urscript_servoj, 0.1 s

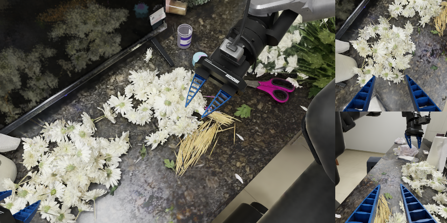R joints 103 -142 -97 -102 -1 -57 -25, 309 -25 158, -22 96 -19, 97 24 9, 39. L joints 69 114 77 -87 -39 -74 -30, 377 359 164, 25 -49 -84, -85 -53 6, 59. Camera 144 200 675, 35 -29 -89, -65 -76 0
servoj([1.7922, -2.4807, -1.6907, -1.7759, -0.0172, -0.9969, -0.4331]) # right
rq_move(157) # right
servoj([1.2103, 1.9823, 1.3392, -1.5160, -0.6877, -1.2878, -0.5187]) # left
rq_move(105) # left

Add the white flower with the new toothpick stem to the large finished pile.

halt
